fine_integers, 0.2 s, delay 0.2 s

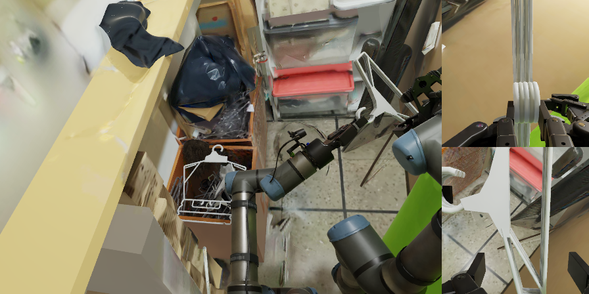R 377 -232 811, 66 18 -73, 57 -75 33, 83. L 371 -113 797, 55 -78 31, -65 -16 74, 25. Camera -253 -2 1516, 57 29 -77, 17 -96 -23
37712,-23210,81083,26375,10717,11132,8317,37106,-11260,79720,13342,-433,11072,2515

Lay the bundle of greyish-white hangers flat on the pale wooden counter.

37289,-23790,81322,26039,10776,10797,8308,38079,-7054,83962,12228,591,13636,2
